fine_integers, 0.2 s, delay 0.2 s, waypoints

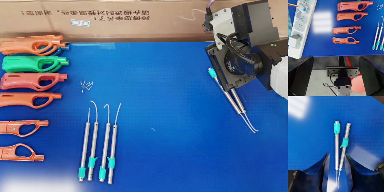R 398 -178 70, 41 21 -89, 52 -85 3, 29. L 273 356 317, 46 1 -89, 1 -100 0, 87. Camera 52 -9 817, 36 2 -93, 5 -100 0
39784,-17770,7048,-28520,-8120,-7018,2859,27305,35561,31711,-30477,-106,-7470,8698

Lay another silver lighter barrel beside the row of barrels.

39784,-17770,6048,-28516,-8120,-7034,2168,27290,35543,31722,-30482,-95,-7472,8700
